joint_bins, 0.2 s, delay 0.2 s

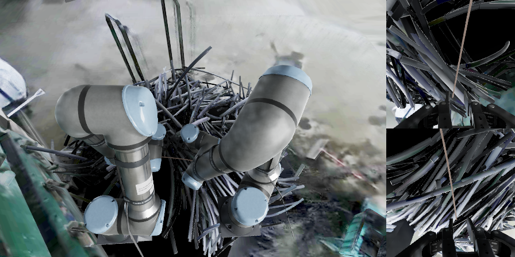R joints -34 -101 -149 -28 79 -12, 307 -127 153, 8 -23 -97, 93 -34 16, 27. L joints -94 -115 -148 2 114 86, 364 195 153, 18 39 -90, -98 2 -19, 28. Camera -129 -45 1164, 52 -3 -86, -5 -100 1

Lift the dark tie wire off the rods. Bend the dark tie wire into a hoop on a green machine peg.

127 121 128 134 128 125 80 128 121 129 133 130 131 80
